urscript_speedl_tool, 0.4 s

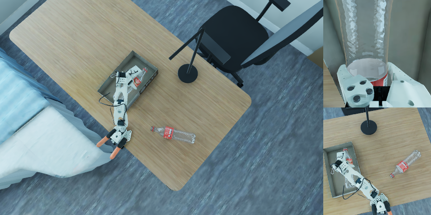R -172 1122 380, 4 99 11, -73 -5 68, 62. Camera 1191, 1 98 21, 100 -1 0

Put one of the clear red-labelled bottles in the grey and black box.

speedl(in_tool([0.004, 0.000, 0.054, 0.09, 0.11, 0.03]), a=5)
rq_move(207)
